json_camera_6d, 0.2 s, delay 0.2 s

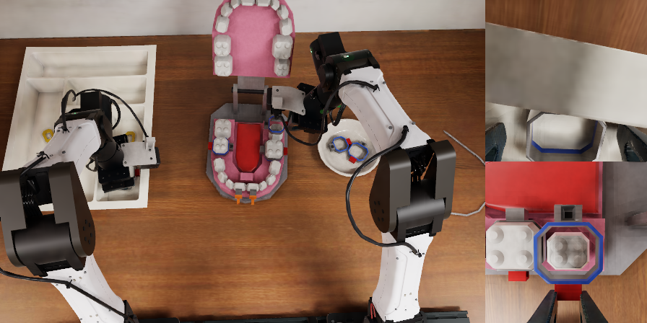R 111 -84 899, -39 32 86, 5 -93 36, 16. L -278 25 942, 3 35 94, 22 91 -35, 77. Camera 906, 1 -36 -93
{"right": {"position": [0.111, -0.084, 0.899], "rotation": [-0.919, -0.182, -0.350, 0.046, -0.930, 0.363], "gripper": 0.016}, "left": {"position": [-0.278, 0.025, 0.942], "rotation": [0.974, -0.220, 0.054, 0.225, 0.910, -0.349], "gripper": 0.077}}

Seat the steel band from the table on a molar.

{"right": {"position": [0.111, -0.084, 0.900], "rotation": [-0.919, -0.182, -0.350, 0.046, -0.930, 0.364], "gripper": 0.000}, "left": {"position": [-0.278, 0.025, 0.943], "rotation": [0.974, -0.219, 0.055, 0.225, 0.912, -0.344], "gripper": 0.038}}
